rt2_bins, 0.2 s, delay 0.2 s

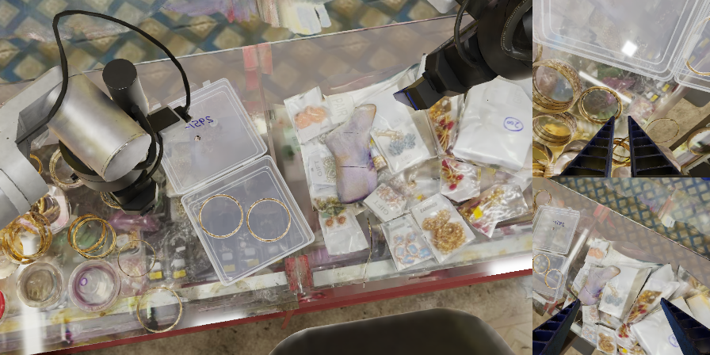R 455 -219 201, 30 32 -90, 51 -85 -13, 103. L 403 196 38, -1 0 -100, -83 -56 0, 19. Camera 134 40 966, 27 -5 -96, -16 -99 0

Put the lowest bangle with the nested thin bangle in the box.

0 128 128 128 128 128 128 0 128 128 128 128 128 128 208
